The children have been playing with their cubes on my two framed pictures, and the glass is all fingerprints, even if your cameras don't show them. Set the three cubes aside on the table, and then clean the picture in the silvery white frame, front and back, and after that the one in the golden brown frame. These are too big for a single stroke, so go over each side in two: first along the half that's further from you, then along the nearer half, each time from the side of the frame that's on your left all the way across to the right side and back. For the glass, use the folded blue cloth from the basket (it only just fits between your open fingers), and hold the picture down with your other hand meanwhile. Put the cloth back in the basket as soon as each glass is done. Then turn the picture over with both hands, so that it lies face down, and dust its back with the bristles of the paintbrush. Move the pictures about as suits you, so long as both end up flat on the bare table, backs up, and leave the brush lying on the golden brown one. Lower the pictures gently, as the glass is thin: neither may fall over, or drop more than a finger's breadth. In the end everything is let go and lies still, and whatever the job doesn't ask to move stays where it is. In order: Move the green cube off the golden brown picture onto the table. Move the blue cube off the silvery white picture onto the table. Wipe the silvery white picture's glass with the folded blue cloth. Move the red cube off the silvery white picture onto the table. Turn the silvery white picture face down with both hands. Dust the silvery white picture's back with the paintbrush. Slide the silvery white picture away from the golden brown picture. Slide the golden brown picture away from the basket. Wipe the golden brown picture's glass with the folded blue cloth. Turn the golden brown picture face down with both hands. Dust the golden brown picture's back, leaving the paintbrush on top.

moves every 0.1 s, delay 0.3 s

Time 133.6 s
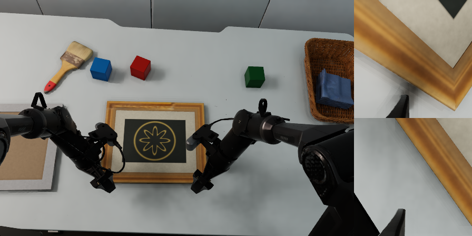C565 R531705299467589468557546568099 L464705298533589467558454433099

R493503503 L507504503
R494503503 L507504504
R493503503 L507504504
R494503503 L507504504
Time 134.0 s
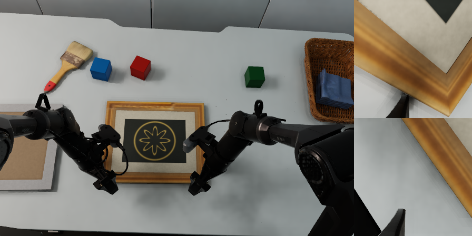C565 R530706298467589467558546567099 L466706297533588467559453434099

R494503503 L506504504
R495503503 L506504504
R495503503 L506503504
R495503503 L506504504
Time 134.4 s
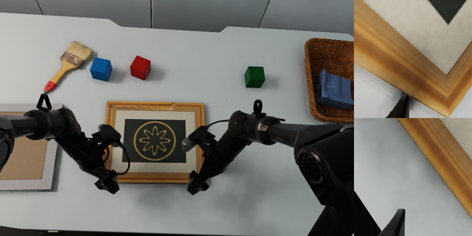C565 R529706298467589467559546566099 L466706297533589467560454435099

R495503503 L506503504
R495503502 L506503504
R495503502 L506503504
R495503502 L506503503502502499500
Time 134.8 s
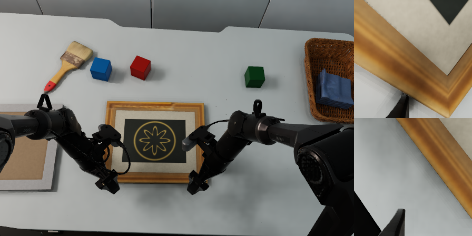C565 R529706298467589467560546566099 L466706297533589467561454436099

R495503503 L506503503502503499500
R495503503 L505503503502503499500
R495503502 L505503504502503499500
R495503502 L506503504502503499500
R495503502 L506503504502502499500
R495503503 L506503503502503499500
R494502503 L507502503502503499500
R492501503502498502500 L509501503502503498500
R490500503502498502500 L510500503502503498500
R489499503502498503500 L511499503502503497500
R488498503503498503500 L513499503502504497500
R486497504503497504500 L514498503502504497500
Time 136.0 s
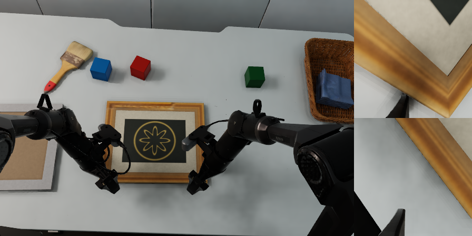C565 R529706299468589467560546565099 L466706297533589467561454436099

R485496504503497504500 L515497503502504496500
R483495504503497505500 L517496503503505495500
R482494504504497505500 L518494503503505495500
R480493505504497506500 L520493503503505494500
R479491505504497506500 L521492503503506494500
R477490505505496507500 L522491503503506493500
R477488505505497507500 L522489503503505493500
R478486505505497507500 L522487503504505493500
R477480506505498507500 L522481503504504493500
R477474506506499507500 L523475503504504493500
R476465507507500508500 L523466504505503492500
R476458506507500509500 L524460504506503492500
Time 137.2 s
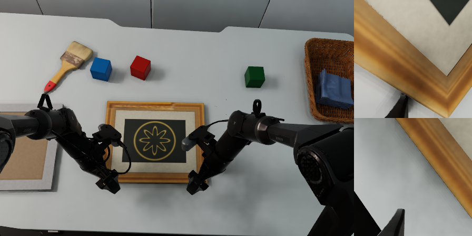C565 R529706299468589467560546565100 L466706298533589467562454436100

R475454505508501510500 L524455504506502491500
R475451506508501510500 L524453506507502491500
R475451508509502510500 L525452508507501491500
R475451510509502509500 L525452510508501492500
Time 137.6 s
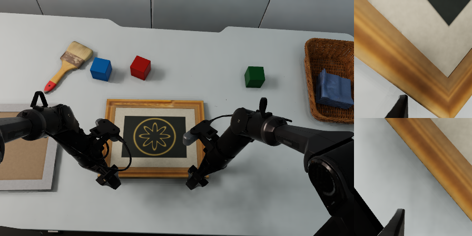C565 R528698301465590474564543563100 L467698300534590473565456438101

R474451513510502509500 L526453512509500493500
R474452515511502509500 L526453514510500493500
R474453517512502508500 L526454516510500494500
R474454518513502507500 L526455518511500494500
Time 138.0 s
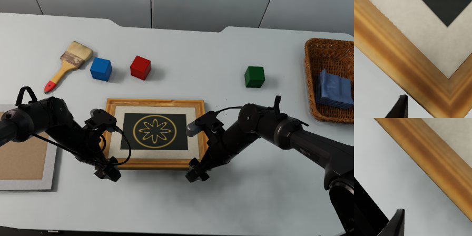C565 R528689303462591482568541561100 L467689302536591479568459440101

R474456520514502506500 L526457520513500495500
R475457521515502505500 L526458521514500496500
R475458525516504505500 L526460524515498497500
R474459528516506504500 L527461526515496497500
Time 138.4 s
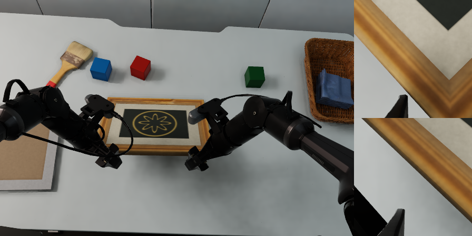C565 R527679308461592492572535560100 L468680308536593488573464442101

R474460532516510505500 L527462530515492497500
R473460536516513505500 L527462533515489497500
R473461540516515507500 L527463538515486496500
R473462542517516507500 L526464541516485495500
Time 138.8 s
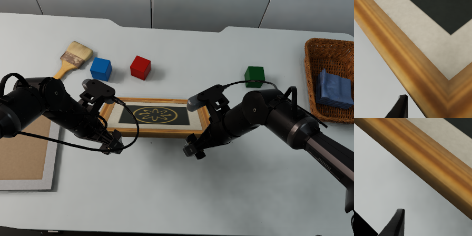C565 R526672315465594505578526557100 L469672315532595499579473445101

R473465543515515509500 L525467542515485493500
R474468542514515510500 L525470541514486492500
R475472536512512510500 L525474537513489491500
R475474532511509510500 L525476533512491491500
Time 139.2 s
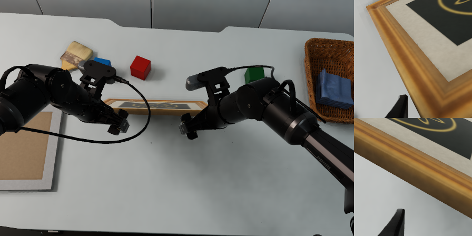C565 R525665325470593521588519544100 L470665324527595514589481457101

R476477524509504509500 L524479525511495492500
R476479518509502508500 L524481520509498493500
R481485514507501506500 L519486515507500494500
R485490512505500505500 L515491513506500496500
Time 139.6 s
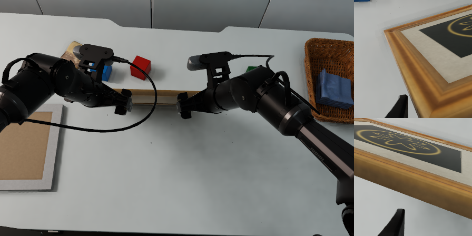C565 R524661335472590532593518531100 L471661334526593526594482471101

R490495510503500503500 L510495511504500497500
R495499509501500502500 L506498510503500498500
R504502507500498501500 L498501508502502499500
R512505505498496499500 L490503507500504499500
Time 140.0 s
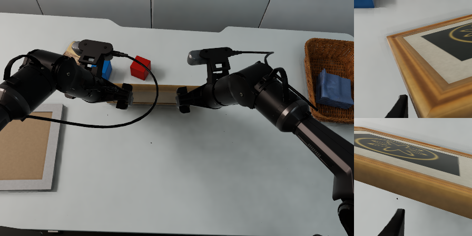C565 R524660337472590533594518529100 L471661336526593527594482473101

R512503509501490497500 L490501511503510501500
R512501514504485495500 L491499515506516503500
R512498520508479493500 L491497521511522505500
R512497523511476491500 L491494526514524506500
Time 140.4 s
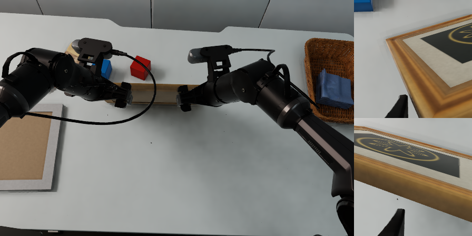C565 R524661338470590532593519533100 L471661337528593526593481469101

R511497524512474490500 L491495527515526508500
R511498525513473489500 L492495527516527508500
R510498523513473489500 L493496526516528509500
R509499522513472489500 L495497525516528509500
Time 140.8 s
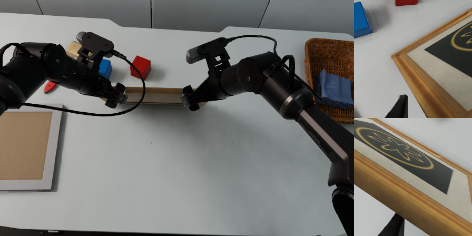C565 R526660344468589532580507560100 L468661342530591527580491441101

R507500520513472489500 L497497524516529509500
R506500519513471489500 L498497522516529510500
R504500517512472490500 L500498520516529509500
R503500515511472491500 L500498518515529509500
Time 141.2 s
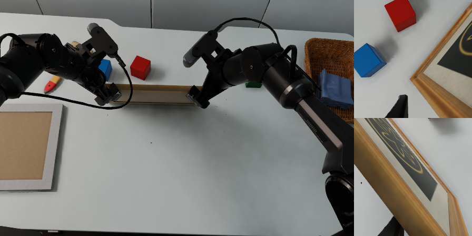C565 R526660349467588533559492581100 L467661347532590529560505420101

R501500512509476494500 L502498515512525505500
R500500510506479497500 L504498512509521503500
R500500506503486499500 L503498508505514500500
R502500504501491501500 L502498506502509499500
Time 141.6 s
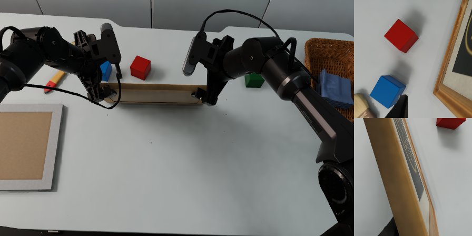C565 R525660353463587533523474594100 L469661352535588531523524406100

R504500503499497501500 L499498505501503499500
R506500503 L498498505
R506500503 L497498505
R506500503 L497498505
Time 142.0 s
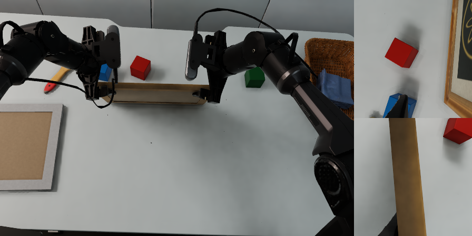C565 R523660353458586529508472596100 L470661353540587528509527404100

R506500503 L497498505
R506500503 L497498504
R504500502 L498499504
R502500501 L499499503
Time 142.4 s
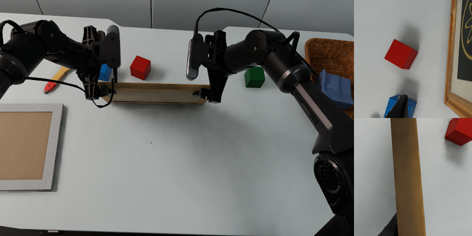C565 R524660354458586529508472596100 L470661353540587528509527404100

L499500502
hold
hold
R501503495498496502460 L499502496497503497460
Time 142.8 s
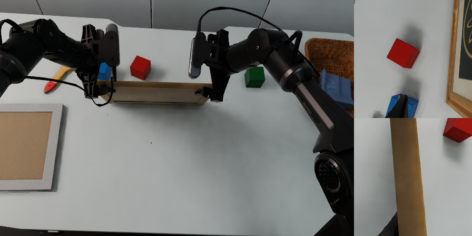C565 R525660354459586529509473596100 L470660354540587529510527404100

R502505490495492505460 L498504491495507495460
R502506487493493507460 L498505487493507493460
R500506485492496509460 L500504485492505492460
R499505488494498507460 L502503487494503494460
R499503491496499504465 L502503488495502496462
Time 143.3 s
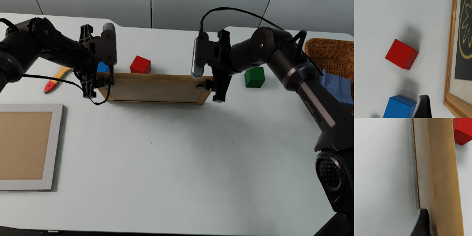C565 R526660353453585524507476597053 L469661353544586525509524403055

R500501493498499502481 L502503489496502498477
R499501494497502502487 L501501493497499498485
R499498494497503504487 L501499493496498496485
R499496493496504505487 L501497492496497495485
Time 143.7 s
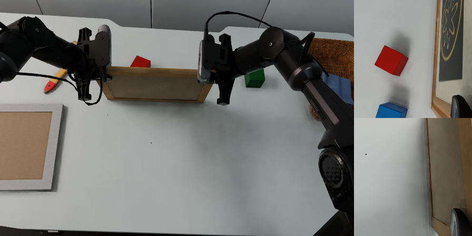C565 R526661351449584520505479598015 L469661351549585521507521402016

R499487490497506508490 L501488489497494492490
R499479488497508511490 L502479486497492490490
R500475476498508511490 L502476473497493490490
R500472467498507511490 L501473465498493490490
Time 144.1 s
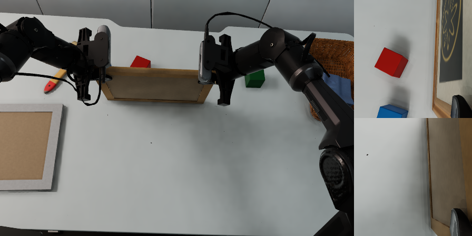C565 R526661350447583520504480598014 L469661350551584521506521402016

R500476458498505510490 L501475455497494491490
R500482453497504509490 L501480449497496492490
R500488450497503507490 L501486446496497493490
R500491448498502506490 L501489444496497494490
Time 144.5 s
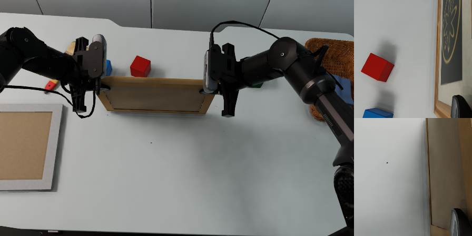C565 R526656340443580517503482598014 L469658341554582519505519402015

R501493448499501506490 L501491443497498494490
R501494448500500506490 L501493443498498494490
R501498448501500507490 L501497443498498493490
R501501448502499507490 L500502443498498494490
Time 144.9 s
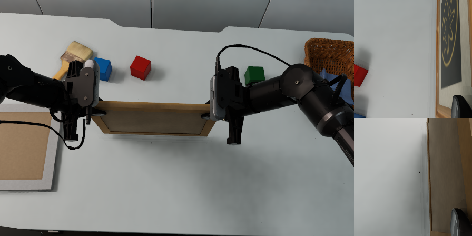C565 R526654319438577512502486599014 L469655320558580515503517401015

R500506451502500507490 L499507448499498494490
R500509454502500507490 L499511452499498494490
R500512466502504508490 L499514465501495493490
R500513477503507509490 L499515476502492492490
